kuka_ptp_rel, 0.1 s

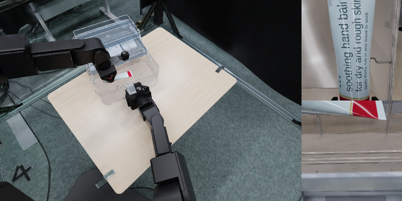R joints -37 0 46 -57 -24 18 9, 555 140 64, 56 79 -23, 82 -58 0, 66. L joints 79 -41 -92 82 85 6 -75, 516 223 143, 7 -6 -100, -59 -81 1, 23. Camera 182 -137 744, 45 22 -86, 45 -89 0

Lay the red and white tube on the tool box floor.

R: GRIP(55.6)
L: PTP_REL {A1 -0.23, A2 1.39, A3 -0.19, A4 -2.07, A5 -0.24, A6 -0.20, A7 0.19}
L: GRIP(18.4)
